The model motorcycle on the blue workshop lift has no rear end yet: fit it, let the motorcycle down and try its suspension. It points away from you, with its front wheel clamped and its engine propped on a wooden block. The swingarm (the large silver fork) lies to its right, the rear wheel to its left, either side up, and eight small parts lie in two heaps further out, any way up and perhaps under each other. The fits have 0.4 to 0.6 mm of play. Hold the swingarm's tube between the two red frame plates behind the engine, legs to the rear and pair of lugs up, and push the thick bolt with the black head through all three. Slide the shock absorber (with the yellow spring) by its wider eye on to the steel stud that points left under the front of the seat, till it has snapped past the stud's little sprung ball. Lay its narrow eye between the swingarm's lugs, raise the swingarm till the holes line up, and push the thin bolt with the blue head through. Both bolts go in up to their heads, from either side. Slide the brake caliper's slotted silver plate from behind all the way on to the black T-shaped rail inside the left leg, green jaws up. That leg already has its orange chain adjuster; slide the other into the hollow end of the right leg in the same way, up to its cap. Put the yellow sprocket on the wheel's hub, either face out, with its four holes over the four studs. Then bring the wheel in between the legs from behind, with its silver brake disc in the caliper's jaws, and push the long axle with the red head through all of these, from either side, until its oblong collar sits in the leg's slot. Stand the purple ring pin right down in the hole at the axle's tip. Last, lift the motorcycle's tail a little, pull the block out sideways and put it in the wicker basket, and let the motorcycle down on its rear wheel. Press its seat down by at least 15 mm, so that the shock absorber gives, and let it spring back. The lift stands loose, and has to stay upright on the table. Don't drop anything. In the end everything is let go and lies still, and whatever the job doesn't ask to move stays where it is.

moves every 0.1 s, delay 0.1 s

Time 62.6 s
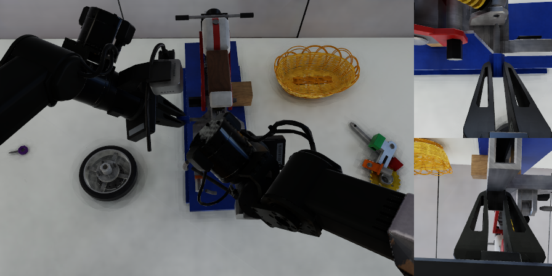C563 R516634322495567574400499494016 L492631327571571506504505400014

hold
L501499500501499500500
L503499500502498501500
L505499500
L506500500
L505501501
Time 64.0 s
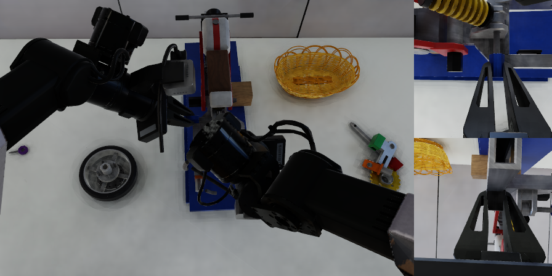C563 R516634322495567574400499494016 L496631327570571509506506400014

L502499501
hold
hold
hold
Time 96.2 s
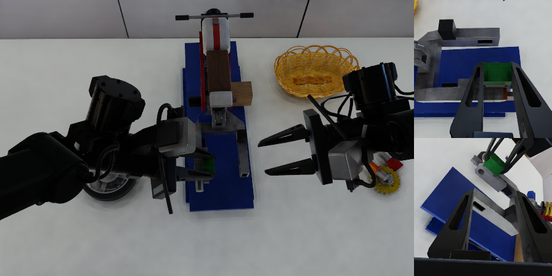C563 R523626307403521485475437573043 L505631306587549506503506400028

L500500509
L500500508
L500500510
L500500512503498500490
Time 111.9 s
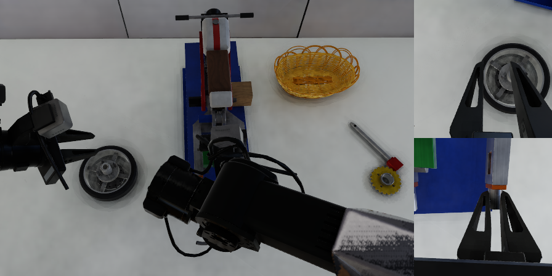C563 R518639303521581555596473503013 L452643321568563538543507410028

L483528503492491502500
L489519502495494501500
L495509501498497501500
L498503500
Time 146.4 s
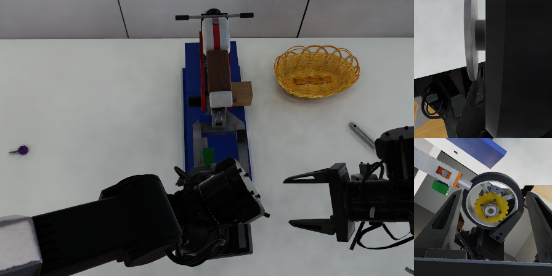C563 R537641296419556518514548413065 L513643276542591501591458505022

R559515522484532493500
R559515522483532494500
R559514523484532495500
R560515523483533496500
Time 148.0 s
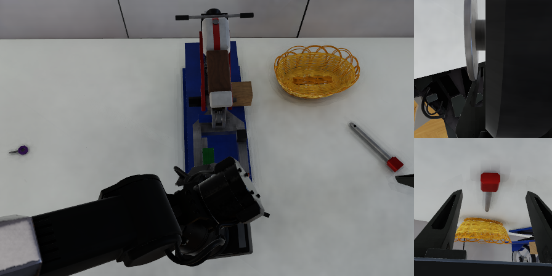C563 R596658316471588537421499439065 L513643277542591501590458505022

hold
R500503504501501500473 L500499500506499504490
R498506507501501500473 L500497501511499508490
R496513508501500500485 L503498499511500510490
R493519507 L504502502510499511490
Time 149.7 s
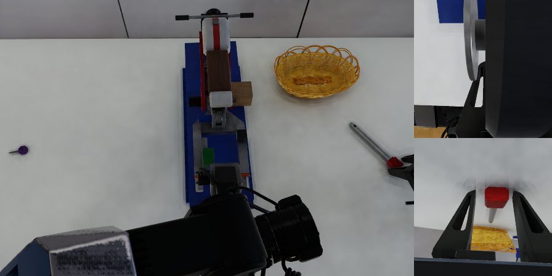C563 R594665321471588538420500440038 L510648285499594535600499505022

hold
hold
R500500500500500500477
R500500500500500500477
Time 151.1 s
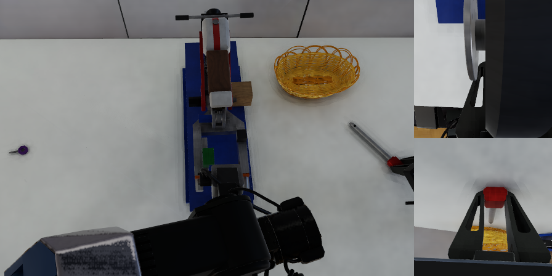C563 R594665320471588538420499440022 L510649285499593535600499505022

R486476499502490499500
R478476499503484498500
R470478496503481499500
R468479496503480500500
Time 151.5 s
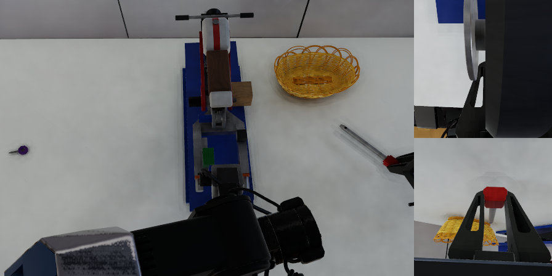C563 R588658318467588533430500429022 L510649285499593535600499505022

R468480496503480500500
R468480497503480500500
R468481496503480500500
R467481495502480500500
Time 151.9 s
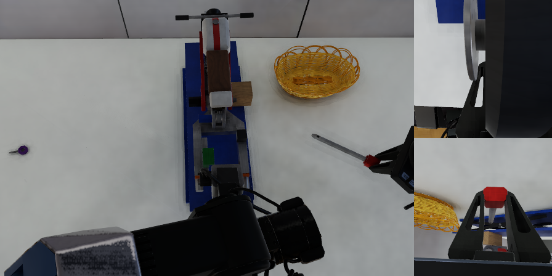C563 R576652316459588525452502412022 L510649285499593535600499505022

R467481495502480500500
R467481496503480501500
R470483496503482501500
R474486496502485501500
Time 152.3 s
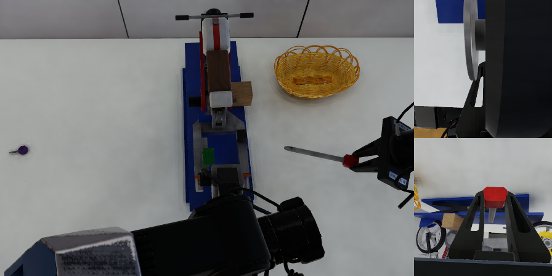C563 R564645314454587515477505403022 L510649285499593535600499505022

R479489497501487501500
R487493499501492500500
R490495500501494500500
R490494499501494501500
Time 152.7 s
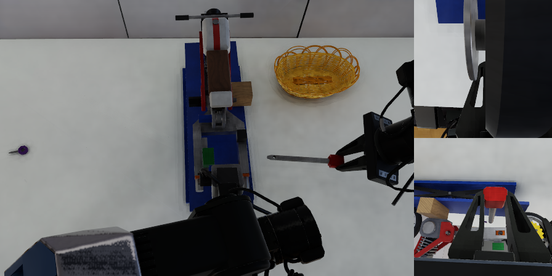C563 R557642312451587509492506400022 L510649285499593535600499505022

R490494499501494501500
R491494499501495501500
R492495499501495500500
R492495500501495500500
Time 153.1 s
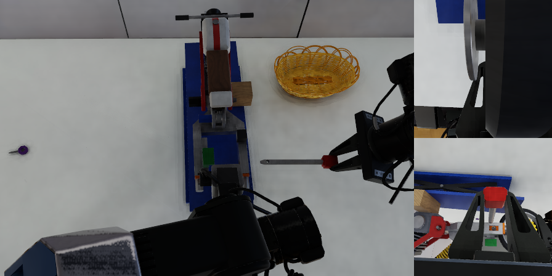C563 R554640312450587506499507400022 L510649285499593535600499505022

R492495500500495501500
R493496500500496501500
R496497500
R498498500
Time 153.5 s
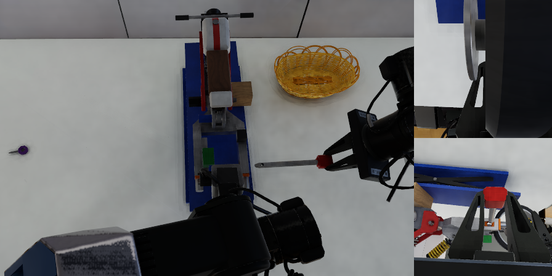C563 R552639311450586503505507400022 L510649285499593535600499505022

R499498501
R499498501
R499498501
R499498501
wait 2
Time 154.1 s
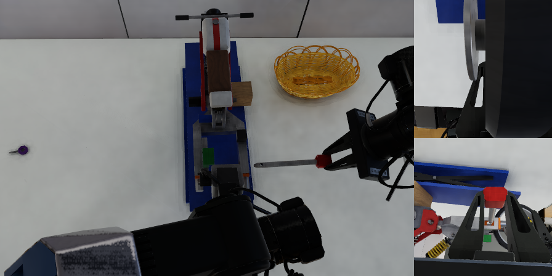C563 R551639311450586503505507400022 L510649285499593535600499505022

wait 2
L500499503
L499499506
L499499509499500501490
L499499510
L500500511
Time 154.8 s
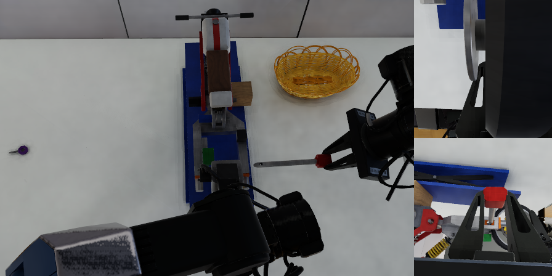C563 R551639312449586504505507400022 L510648287499594535600500505022

L499500511
L499500508
L500500507
L500500506
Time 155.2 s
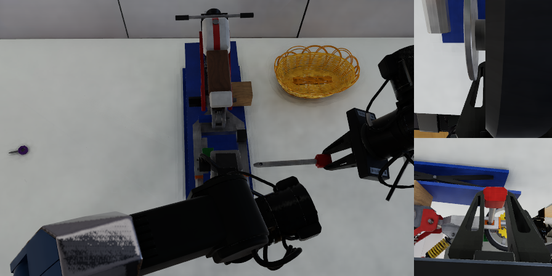C563 R551639312449586504505507400022 L509648290498594535600500505022

L500500506
L500500506
L500500506
L500500506
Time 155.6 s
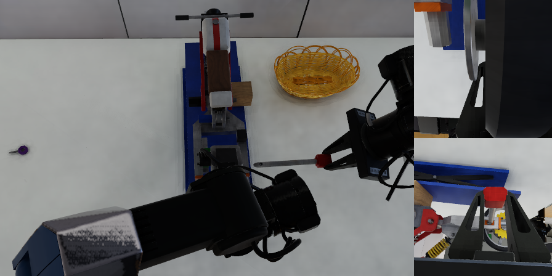C563 R551639312449586504505507400022 L509648292498594535600500505022

L500501506
L500501505
L500501504
L500500502
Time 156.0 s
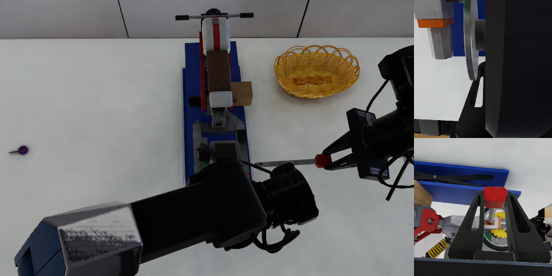C563 R551639312449586504505507400022 L509648294498594535600500505022

hold
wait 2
L500500504
L500500507
L500500509
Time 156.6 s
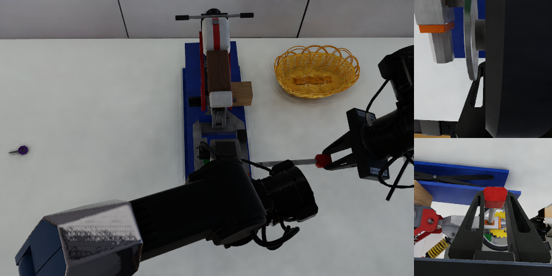C563 R551639312449586504505507400022 L509648295498594534600500504022

L500499510
L500499509
L500500509
L500500506
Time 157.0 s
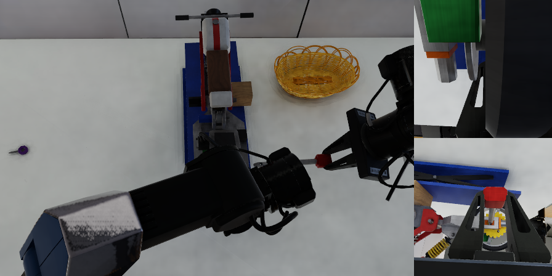C563 R551639312449586504505507400022 L509647298498594535600500505022

L500500505500500499490
L500500506
L500500506
L500500503
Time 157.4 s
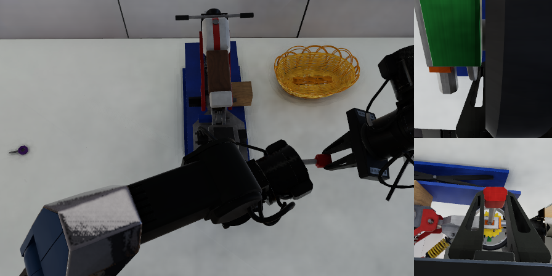C563 R551639312449586504505507400022 L508648301498594535600500505022

hold
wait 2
R498500500500501499500
R496499500
R495499500500501499500
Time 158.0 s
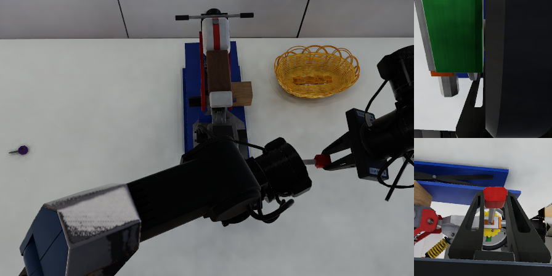C563 R551639311450586503505507400022 L508647301499594535600500505022

R495499500
R494499500
R494500500
R494500501
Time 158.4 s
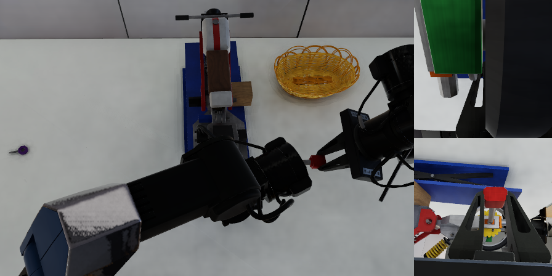C563 R548639311450587503504506400022 L508648301499594535600500505022

R494500501
R494500500
R494500500
R494500500
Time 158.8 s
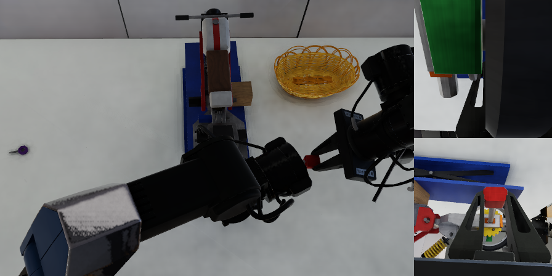C563 R546639311450587503504506400022 L508648301499594535600500505022

R495500500
R495500500
R494500500
R496500500
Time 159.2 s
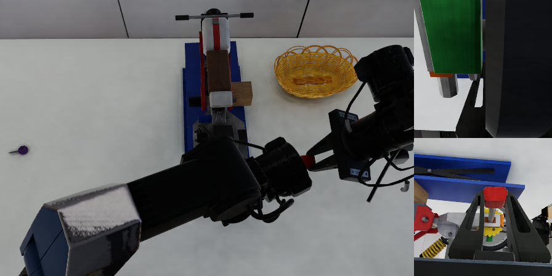C563 R544639311450587504504506400022 L508648301499594535600500505022

hold
hold
hold
R495500500
R490500500
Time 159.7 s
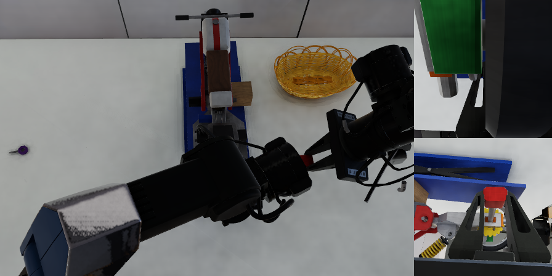C563 R543639311451587504504507400022 L508647301499594535600500505022

R487500500
R487500500
R487500500
R487500500
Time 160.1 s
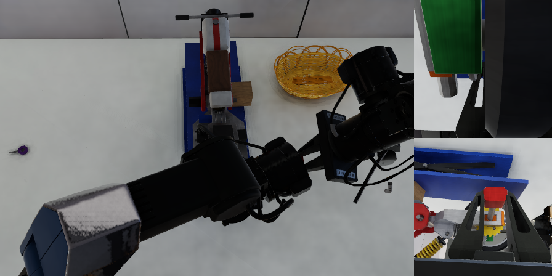C563 R539639310451587504504507400022 L508647301499594535600500505022

R487500501
R487500501
R487501500
R486500500
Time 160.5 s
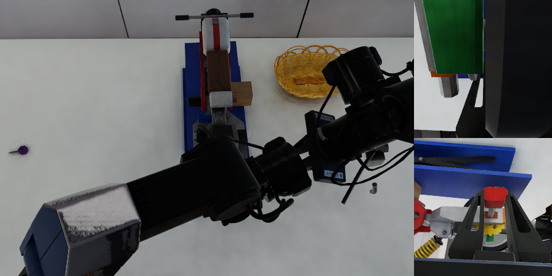C563 R535639310452587504504507400022 L508647301498594535600500505022

R484500501
R485500500
R487500500
R490500500
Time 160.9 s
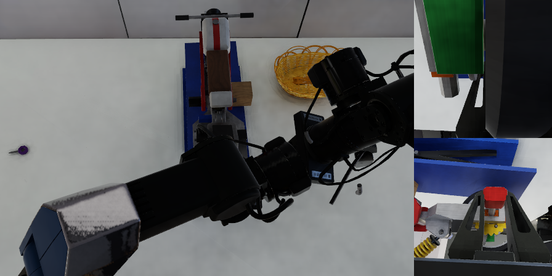C563 R531639310452587504504507400022 L508647301499594535600500505022

R488500500
R487500500
R490500501
R495500501
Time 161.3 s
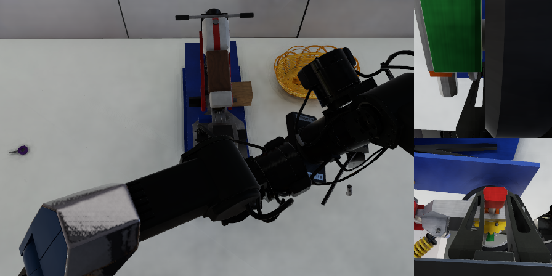C563 R528639310451587504504507400022 L508647301499594535600500504022

R498500501
R498500501
R498500501
R498500501
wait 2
R495500500 L500500500501500500514
R493500500 L501500500501500500508
R491500500 L501496498500500500506
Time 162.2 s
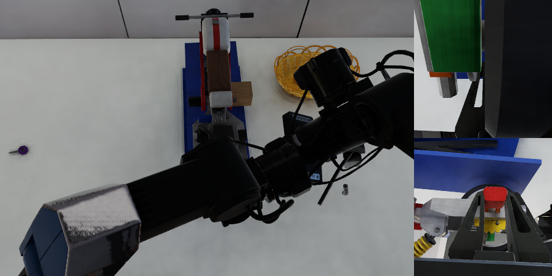C563 R526639310451587504504507400022 L509647301499593536600499504027

R493500500 L498492494
R493500500 L495487485497497501500
R493500500 L491486475495496502500
R494500500 L480495456489491505500
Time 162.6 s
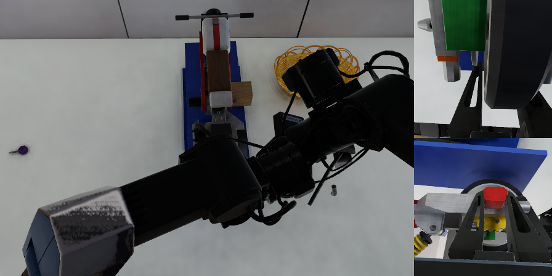C563 R523639310450587504504507400022 L508643299498594534600499508030

R496500500 L470503442484486508500
R497501501 L463507435482486510500
R496501501 L463507437482486510500
R497501501 L459507444483482513500
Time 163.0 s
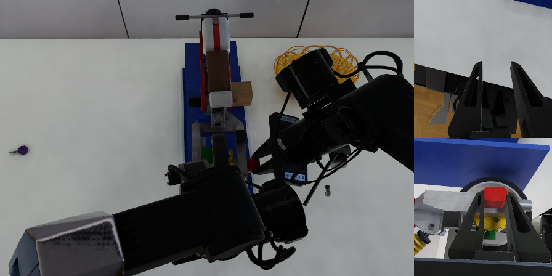C563 R521639309451587504504506400022 L498645277487598513596509527030

R497501501 L456508451484479515500
R497501501 L452509462485477518500
R497501501 L449509471486475520500
R497501501 L446508490491473522500
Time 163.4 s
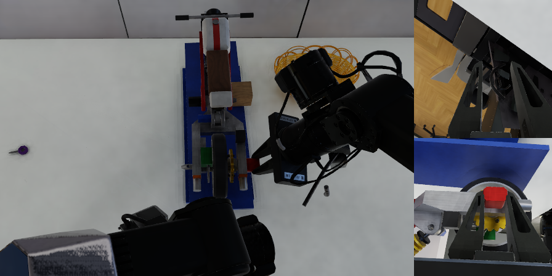C563 R521639309451587504503506400022 L483648259470594485579534551030

R497501501 L443508505495473523500
R497501501 L442508521500474520500
R497501501 L443507531505476517500
R497501501 L446506539509477513500
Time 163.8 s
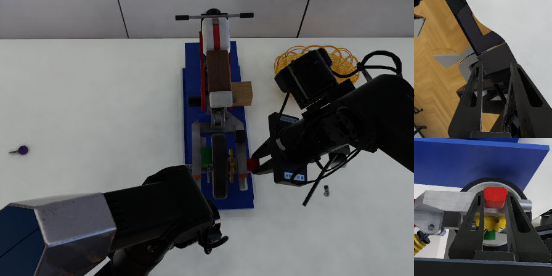C563 R521639309451587504503506400022 L462652263455583468545552572030

R497501501 L448505542510478510500
R497501501 L451504546512480507500
R497501501 L453504548513482505500
R497501501 L456504550513483504500
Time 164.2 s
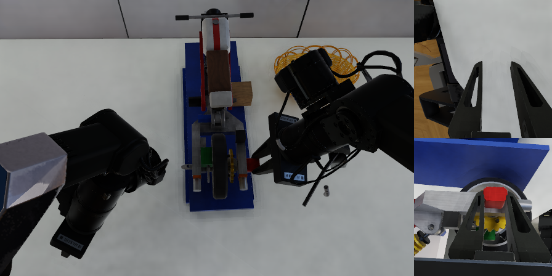C563 R521639309451587504503506400022 L442654282453583470517543589030

R497501501 L457504552514483503500
R497501501 L462503556515485501500
R497501501 L464503558515486500500
R497501501 L467502558515487499500
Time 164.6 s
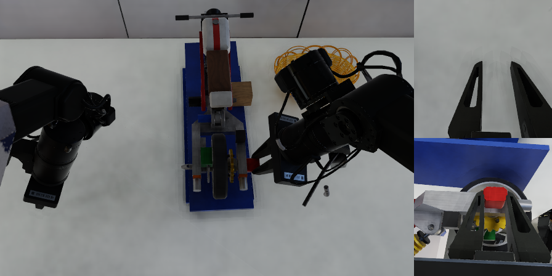C563 R521639309451587504503506400022 L427656303456587478497523597030

R497501501 L468503556514488499500
R497501501 L473502547511490499500
R497501501 L477502539509492499500
R497501501 L485502524506495500500
